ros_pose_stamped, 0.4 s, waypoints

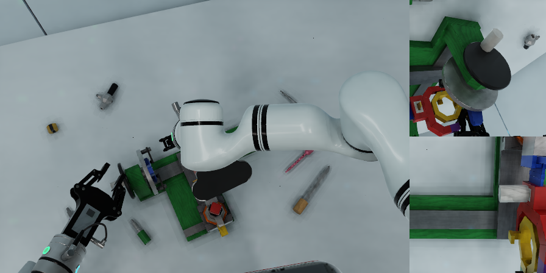R 382 21 111, 27 5 -96, -16 99 0, 25. L 320 158 203, 73 -55 -40, 68 64 36, 26. Camera 112 49 1063, 26 -7 -96, -26 -97 0
right_pose: {position: {x: 0.3824, y: 0.0215, z: 0.1112}, orientation: {x: -0.077, y: 0.988, z: 0.012, w: 0.136}}
right_gripper: {position: 0.0245}
left_pose: {position: {x: 0.3204, y: 0.1583, z: 0.2025}, orientation: {x: 0.417, y: 0.725, z: -0.065, w: 0.545}}
left_gripper: {position: 0.0257}

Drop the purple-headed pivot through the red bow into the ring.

right_pose: {position: {x: 0.3747, y: 0.0177, z: 0.1568}, orientation: {x: -0.079, y: 0.987, z: 0.010, w: 0.140}}
right_gripper: {position: 0.0244}
left_pose: {position: {x: 0.3147, y: 0.1711, z: 0.1873}, orientation: {x: 0.499, y: 0.717, z: -0.020, w: 0.486}}
left_gripper: {position: 0.0269}
